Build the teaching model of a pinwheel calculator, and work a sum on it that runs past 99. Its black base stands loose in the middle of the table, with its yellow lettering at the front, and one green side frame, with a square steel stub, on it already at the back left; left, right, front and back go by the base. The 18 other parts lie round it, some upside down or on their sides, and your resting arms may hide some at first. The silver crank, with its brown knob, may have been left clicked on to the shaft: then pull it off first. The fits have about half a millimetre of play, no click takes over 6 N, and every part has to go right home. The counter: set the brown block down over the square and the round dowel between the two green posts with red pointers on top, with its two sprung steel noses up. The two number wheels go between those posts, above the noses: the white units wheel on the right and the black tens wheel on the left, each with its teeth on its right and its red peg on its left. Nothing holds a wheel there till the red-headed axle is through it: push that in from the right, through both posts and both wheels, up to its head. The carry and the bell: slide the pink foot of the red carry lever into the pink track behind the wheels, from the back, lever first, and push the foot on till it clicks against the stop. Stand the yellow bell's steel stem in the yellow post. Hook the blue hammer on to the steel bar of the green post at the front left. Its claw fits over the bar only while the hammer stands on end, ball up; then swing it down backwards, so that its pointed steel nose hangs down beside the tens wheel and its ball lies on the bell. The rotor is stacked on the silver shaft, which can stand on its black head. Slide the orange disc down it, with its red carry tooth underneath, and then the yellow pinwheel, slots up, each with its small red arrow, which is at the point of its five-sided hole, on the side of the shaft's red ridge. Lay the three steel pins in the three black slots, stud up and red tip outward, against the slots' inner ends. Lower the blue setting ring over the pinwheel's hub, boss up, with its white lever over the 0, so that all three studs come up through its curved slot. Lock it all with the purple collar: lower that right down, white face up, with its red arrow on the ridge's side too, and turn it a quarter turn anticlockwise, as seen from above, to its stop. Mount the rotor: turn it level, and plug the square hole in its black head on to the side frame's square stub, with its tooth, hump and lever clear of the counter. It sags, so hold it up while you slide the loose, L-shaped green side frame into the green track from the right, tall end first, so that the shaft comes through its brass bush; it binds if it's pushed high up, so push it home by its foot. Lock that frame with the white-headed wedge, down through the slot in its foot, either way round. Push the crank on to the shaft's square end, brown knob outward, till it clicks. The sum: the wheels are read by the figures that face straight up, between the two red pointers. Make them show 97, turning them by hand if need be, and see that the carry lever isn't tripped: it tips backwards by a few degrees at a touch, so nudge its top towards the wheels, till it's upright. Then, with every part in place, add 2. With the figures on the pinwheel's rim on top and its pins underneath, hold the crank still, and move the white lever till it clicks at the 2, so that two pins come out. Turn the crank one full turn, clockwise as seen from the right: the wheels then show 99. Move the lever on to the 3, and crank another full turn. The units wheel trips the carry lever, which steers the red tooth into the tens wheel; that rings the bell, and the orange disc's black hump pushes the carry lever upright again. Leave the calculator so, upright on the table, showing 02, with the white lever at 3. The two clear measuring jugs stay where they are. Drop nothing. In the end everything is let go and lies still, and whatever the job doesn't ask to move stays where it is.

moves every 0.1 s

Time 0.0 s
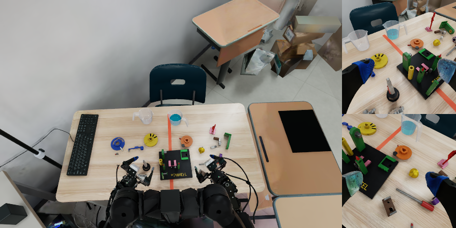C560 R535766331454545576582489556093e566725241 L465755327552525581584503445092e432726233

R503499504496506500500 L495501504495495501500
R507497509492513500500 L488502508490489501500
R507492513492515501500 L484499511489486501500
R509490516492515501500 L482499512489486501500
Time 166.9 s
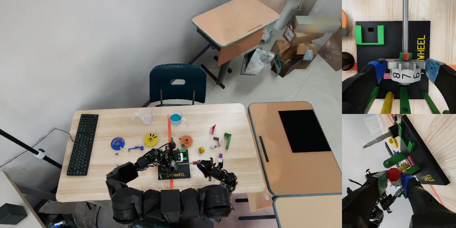C560 R531789337424535556502586449018e542746268 L503790333551586502506499400056e435734298

R494500501
R493500501
R492501500
R491501500
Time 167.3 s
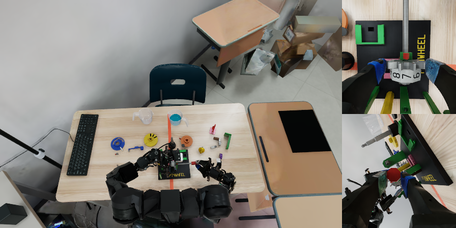C560 R529789337424534556502586449018e540747267 L502790333551586502506499400056e435734298

R492500500
R492500500
R492500500
R494500501
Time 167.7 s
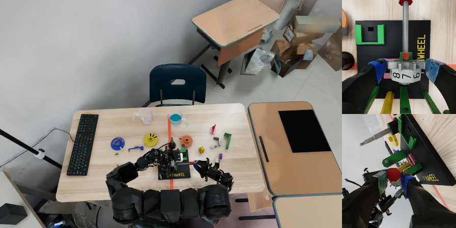C560 R526789336424534556502586449018e539747267 L502790333551586502506499400056e435734298

R497500501
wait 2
L502500500
L503500500
L503500500
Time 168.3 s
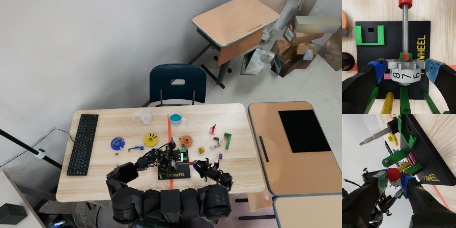C560 R526789336424534556502586449018e538747267 L503791333551586502505500400056e435734298

L502500500
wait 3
L502499499
hold
L501500499500500499514
L501500499500500499514
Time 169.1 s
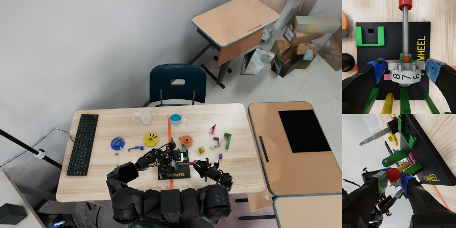C560 R525789336424534556502586449018e538747266 L504790333552586502505500400063e435734298

L500500499500500500510
L498501500
L497501500
L498501500
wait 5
L494490499
L487481499
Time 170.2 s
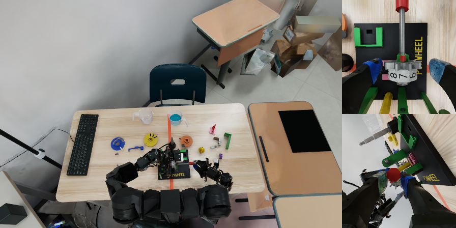C560 R525789336424534556502586449018e538747266 L503788332552586501505499400068e433733298

L476474502500496501500
L469470505500493502500
L465477506501492503505
L465484507501491504505
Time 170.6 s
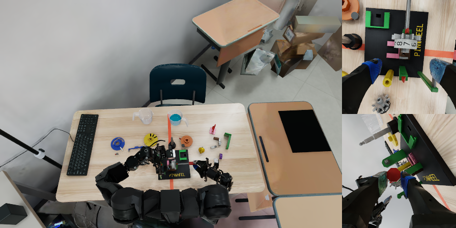C560 R525789336424534556502586449018e538747266 L491779333549587505514498401071e424728295

L466489506500491504500e479481493
L466494507500492503500e480482493
L463501507500492503500
L465504506499492503500
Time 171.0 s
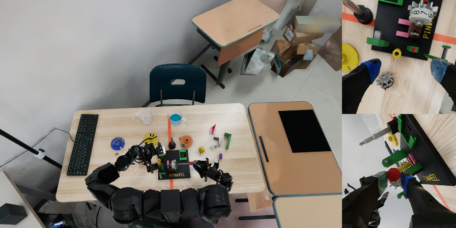C560 R525789336424534556502586449018e538747266 L477777336543589511526499404072e417722292

L466509507499491503500
L466514508499490503500
L466517506498491503500
L470521506498491503500
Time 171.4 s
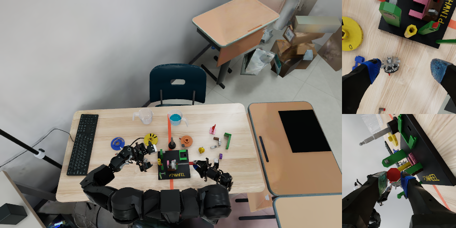C560 R525789336424534556502586449018e538747266 L466782338540591514537498407072e414720289

L474524507499491503500
L479523506499492503500
L485517503499495502500
L492515503499496501500
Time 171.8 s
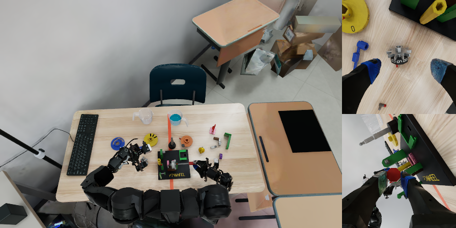C560 R525789336424534556502586449018e538747266 L457790341534592517546500411072e415721288

L495515502499497501500
L498515501499497501500
L498512501
L498510501
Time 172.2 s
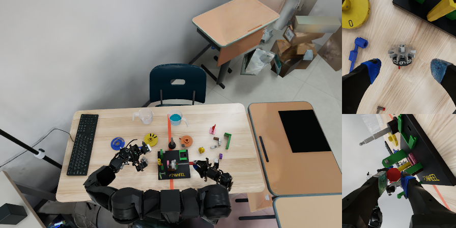C560 R525789336424534556502586449018e538747266 L456795342533593518549500413072e417723289

L498509501499498500500
L498509501
L499509500499499501500
L498508500
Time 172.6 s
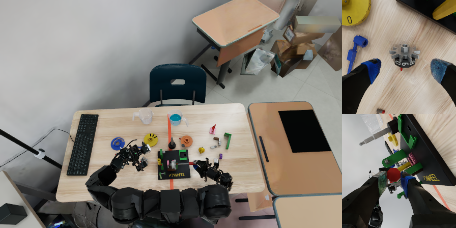C560 R525789336424534556502586449018e538747266 L455798343532593518551499414072e418725289

L499505499
L499503499
hold
hold
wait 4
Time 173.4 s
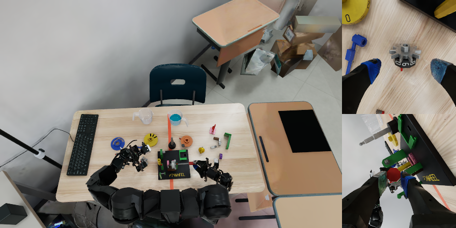C560 R525789336424534556502586449018e538747266 L455799343531593518551499414072e418725290

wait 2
L502505501500499500500
L503510501
L503508500
L502507500
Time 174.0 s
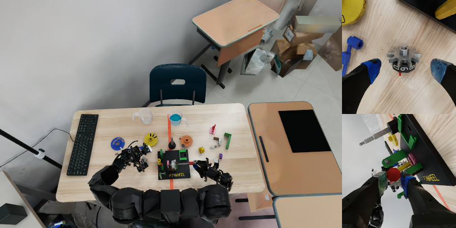C560 R525789336424534556502586449018e538747266 L456801343531593518552499414072e420727290

L502507502
L502508502
L501505501
L501505501
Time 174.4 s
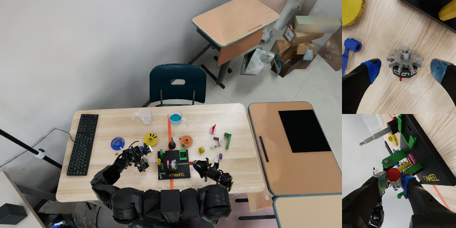C560 R525789336424534556502586449018e538747266 L456804344531593518552499414072e422728291

L502506501
L502507501
L502506501
L501503501
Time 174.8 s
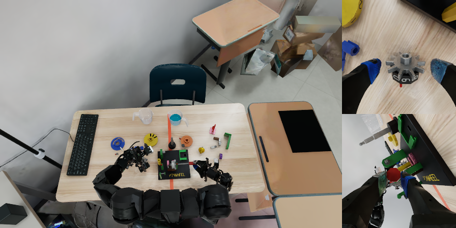C560 R525789336424534556502586449018e538747266 L457806344531593518552499415072e423729292

hold
L499500500500500499471
L499500500500500499471
L498500500500500500482
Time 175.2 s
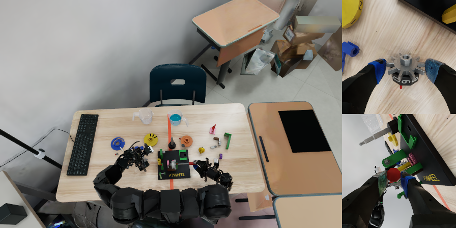C560 R525789336424534556502586449018e538747266 L457806344532593518552499415056e423729292

L499500500500500500488
L499500500500500500488
L500500500500500500488
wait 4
L500487500
L501475500500501501490
L514461500500506504490
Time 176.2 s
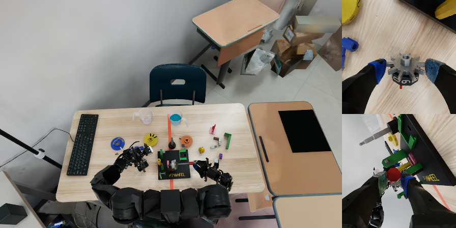C560 R525789336424534556502586449018e538747266 L457802342529595515550498414056e421727292

L528453500499512507490
L542452500500515507490
L546456500500514507490
L544467497499513505490
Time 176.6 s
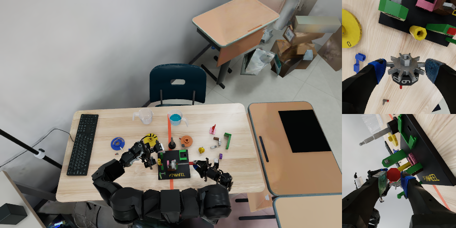C560 R525789336424534556502586449018e538747266 L470786341519598508535501406056e424725298

L539474497499512505490
L533479496499510506490
L537483496499512506490
L536488495499512507490
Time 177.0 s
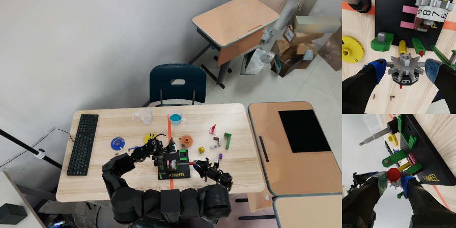C560 R525789336424534556502586449018e538747266 L482779339512599504522501402056e432725305

L530493495498510505490
L520503496498508505490
L513510497499507506490
L510512496499506505490
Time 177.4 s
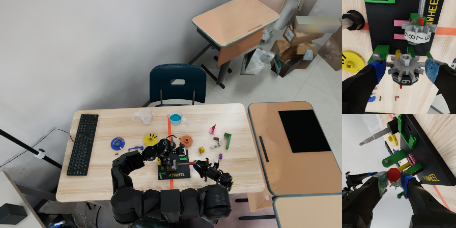C560 R525789336424534556502586449018e538747266 L492780337504600501509500400056e442726310

L506510496499503502490
L501510498
L500509498
L501508498
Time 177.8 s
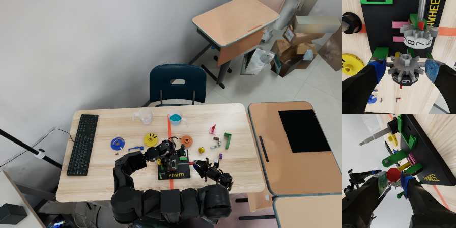C560 R525789336424534556502586449018e538747266 L492783337502600501508501400056e444727310

L501508498
L501508498
L501508498
L502504499
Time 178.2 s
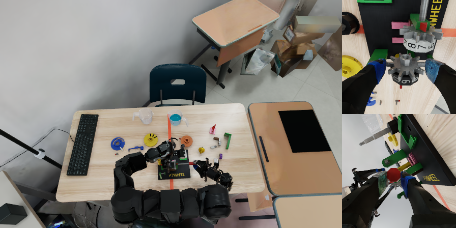C560 R525789336424534556502586449018e538747266 L492786337502600501508500400056e444728310

L502501498
L502500499
L502500499
L502499499
L502499499
hold
L502503497
L501505495500501499490
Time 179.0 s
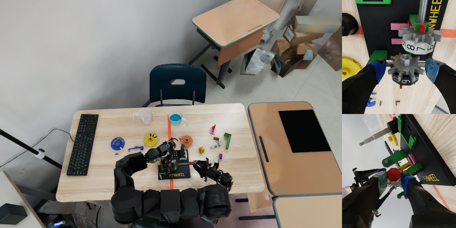C560 R525789336424534556502586449018e538747266 L492787336502600500507500400056e444728309

L501504495
L500502497
hold
hold
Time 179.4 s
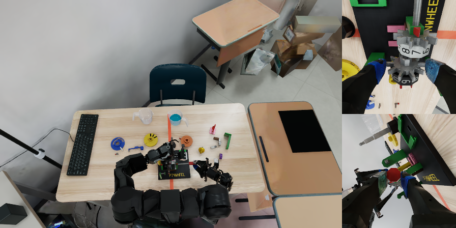C560 R525789336424534556502586449018e538747266 L493788335503600500506500400056e444729309

L498500500e500505495
L497500500e499505495
L498500499
L497500500
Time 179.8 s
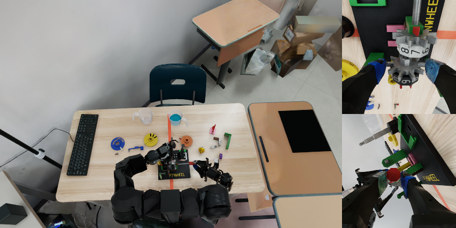C560 R525789336424534556502586449018e538747266 L493788335504600500507500400056e444730308

L496500500
L497500499
L498501499
L499502499
